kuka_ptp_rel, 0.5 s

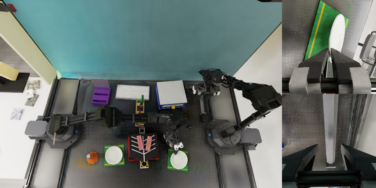R joints -71 3 38 5 62 17, 234 -375 55, -25 0 -97, -3 -100 1, 39. L joints 5 65 -54 -52 68 -4, -94 -188 37, -71 -31 -63, -58 -27 77, 2. Camera -232 8 1034, 44 1 -90, 4 -100 1

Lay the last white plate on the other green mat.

R: PTP_REL {A1 -0.19, A2 0.77, A3 0.66, A4 0.23, A5 -1.07, A6 -0.36}
R: GRIP(39.8)
L: PTP_REL {A1 0.03, A2 0.16, A3 -0.26, A4 -0.04, A5 0.07, A6 0.16}
L: GRIP(16.3)
